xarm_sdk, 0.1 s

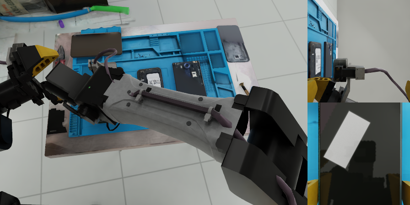R 290 159 25, 41 11 -91, 14 -99 -6, 82. L 318 245 148, 55 -83 0, 2 1 100, 93. Camera 66 31 556, 40 2 -92, 3 -100 -1
right.set_servo_cartesian([290.0, 159.1, 25.0, -176.4, -24.7, 6.6])
right.set_gripper_position(744)
left.set_servo_cartesian([317.7, 245.0, 148.3, 90.1, 1.0, 33.6])
left.set_gripper_position(843)

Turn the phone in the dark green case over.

right.set_servo_cartesian([290.6, 148.5, 7.4, -180.3, -25.2, 7.2])
right.set_gripper_position(650)
left.set_servo_cartesian([317.7, 245.0, 148.5, 90.1, 1.0, 33.6])
left.set_gripper_position(850)
